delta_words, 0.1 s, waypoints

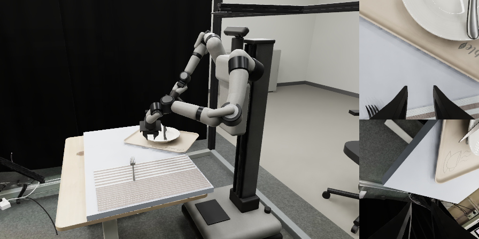R -89 517 1595, -49 84 -23, -34 -43 -84, 24. L -146 532 1187, -7 91 41, 99 1 15, 30. Camera 627, 0 34 94, 100 0 0

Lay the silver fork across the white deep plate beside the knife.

R left 1 tipaway 0 open 1 L left 40 near 110 tipright 1 open 1
